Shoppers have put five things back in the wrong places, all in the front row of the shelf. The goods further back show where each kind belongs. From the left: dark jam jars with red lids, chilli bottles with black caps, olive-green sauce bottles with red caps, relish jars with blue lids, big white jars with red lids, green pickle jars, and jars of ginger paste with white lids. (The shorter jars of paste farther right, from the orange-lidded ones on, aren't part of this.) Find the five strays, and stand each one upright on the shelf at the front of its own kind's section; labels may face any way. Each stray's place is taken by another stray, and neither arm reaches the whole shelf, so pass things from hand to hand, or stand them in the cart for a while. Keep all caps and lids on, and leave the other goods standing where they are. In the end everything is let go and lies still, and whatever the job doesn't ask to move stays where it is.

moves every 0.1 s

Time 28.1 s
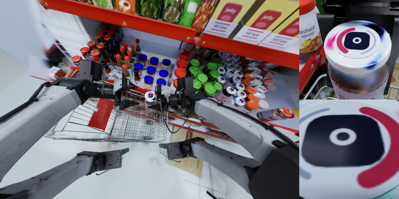C563 R513604297407535509511503599057 L496588299592536514514503401081

R576494502498542499490 L478490486496503498500
R578496503497546499490 L473491492495500498500
R577497503496547500490 L468492499495497497500
R575499502496547500490 L460496513494488496500
R575500502496547500490 L456498524495481496500
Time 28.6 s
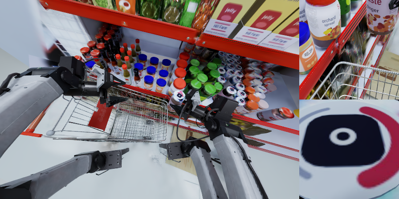C563 R546600299432534566569499572057 L481585303590537523523505403081

R577500501496548500490 L456500532495476495471
R580499500497548500490 L457501537496474495471
R586498498499549499490 L457504538496473495485
R592498497501549498490 L455505541497472496500
R596498493502548496490 L448507547497470497500
